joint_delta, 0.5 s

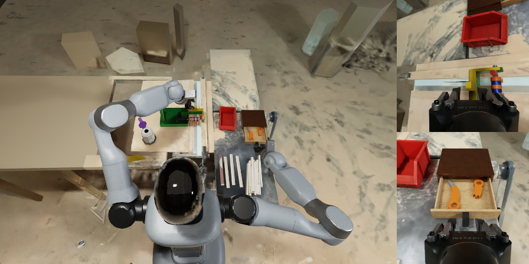R joints -147 11 89 121 93 -26 23, 445 -439 25, 69 -2 -72, -2 -100 0, 39. L joints 119 78 -71 -79 -80 23 31, 634 -42 187, 40 -34 -85, -91 -1 -42, 35. Camera -161 -40 1215, 51 -2 -86, -2 -100 2

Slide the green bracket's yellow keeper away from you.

R500500500500500500500501 L533509504516506489482501
